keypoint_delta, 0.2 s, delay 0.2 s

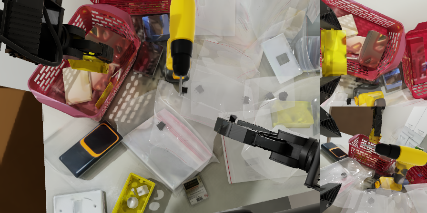R 130 669 173, -76 48 45, 59 79 16, 86. L -150 686 327, 20 95 24, 97 -16 -16, 83. Camera 846, 0 95 30, 100 0 0

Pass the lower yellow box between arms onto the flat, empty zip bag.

R473487488509515507507501498 L514496456498483533549506467
